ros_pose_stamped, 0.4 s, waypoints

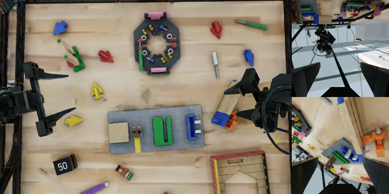R 25 -227 102, -4 71 -70, -70 -52 -49, 80. L 51 218 184, 22 -97 -8, 98 21 7, 80. Camera 3 -4 870, 5 3 -100, 0 -100 -3
right_pose: {position: {x: 0.0254, y: -0.2268, z: 0.1015}, orientation: {x: -0.855, y: 0.345, z: 0.165, w: 0.350}}
right_gripper: {position: 0.0798}
left_pose: {position: {x: 0.0508, y: 0.2178, z: 0.1836}, orientation: {x: 0.479, y: 0.557, z: -0.407, w: 0.544}}
left_gripper: {position: 0.0798}

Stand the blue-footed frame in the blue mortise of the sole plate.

right_pose: {position: {x: 0.0135, y: -0.2396, z: 0.0722}, orientation: {x: -0.936, y: 0.192, z: 0.209, w: 0.209}}
